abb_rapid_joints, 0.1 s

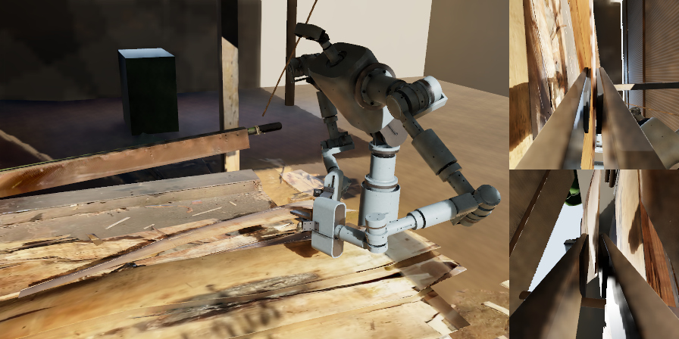R joints 121 -106 19 67 -130 -33 24, 240 258 204, 72 69 8, 10 2 -100, 9. L joints -110 -40 81 -98 -139 71 12, 408 417 257, 31 -95 -8, -6 -10 99, 4. Camera 1007 1670 906, -33 -88 -34, -94 35 0
T_ROB_R: MoveAbsJ [121.2,-106.5,18.7,66.9,-129.5,-33.1,24.1], vmax, fine, tool0;
T_ROB_R: g_MoveTo 8.7;
T_ROB_L: MoveAbsJ [-109.9,-39.8,81.1,-98.0,-138.8,71.0,12.5], vmax, fine, tool0;
T_ROB_L: g_MoveTo 4.0;

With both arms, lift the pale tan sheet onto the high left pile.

T_ROB_R: MoveAbsJ [123.1,-107.7,16.6,64.3,-126.4,-35.1,23.2], vmax, fine, tool0;
T_ROB_R: g_MoveTo 0.0;
T_ROB_L: MoveAbsJ [-109.9,-39.6,80.3,-96.4,-139.3,72.2,12.8], vmax, fine, tool0;
T_ROB_L: g_MoveTo 0.0;
